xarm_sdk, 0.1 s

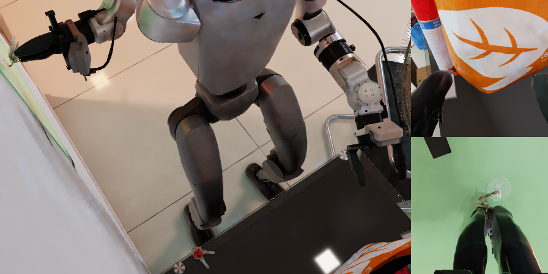R -145 -367 337, 3 -99 13, -21 12 97, 2. L 360 126 183, 90 -32 -28, -36 -93 -7, 69. Camera 423 -316 1003, -35 21 -91, 51 86 0
right.set_servo_cartesian([-144.5, -367.5, 336.7, 82.6, -11.8, 3.0])
right.set_gripper_position(28)
left.set_servo_cartesian([360.3, 126.2, 183.0, -165.6, -73.0, -34.6])
left.set_gripper_position(850)

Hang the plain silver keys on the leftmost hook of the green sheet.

right.set_servo_cartesian([-147.1, -368.3, 335.6, 82.6, -20.8, 2.5])
right.set_gripper_position(0)
left.set_servo_cartesian([360.3, 126.4, 183.0, -165.6, -73.0, -34.6])
